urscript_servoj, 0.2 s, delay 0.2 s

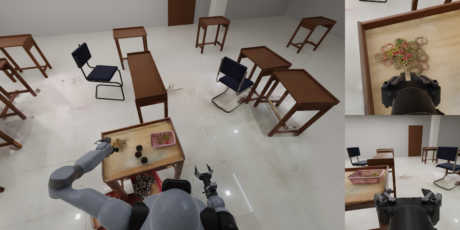R joints -101 70 30 129 17 -13 -2, 409 -196 314, 95 18 -27, 19 -98 0, 90. L joints -35 -17 99 -81 -112 29 -14, 538 528 215, 45 6 -89, 14 -99 1, 14. Camera -78 11 1427, 66 3 -75, 6 -100 1
servoj([-1.7626, 1.2132, 0.5190, 2.2561, 0.2897, -0.2256, -0.0294]) # right
rq_move(0) # right
servoj([-0.6119, -0.3042, 1.7355, -1.4051, -1.9533, 0.5019, -0.2461]) # left
rq_move(215) # left

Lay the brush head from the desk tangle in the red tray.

servoj([-0.5987, -0.3270, 1.7377, -1.3805, -1.9810, 0.5041, -0.2542]) # left
rq_move(211) # left
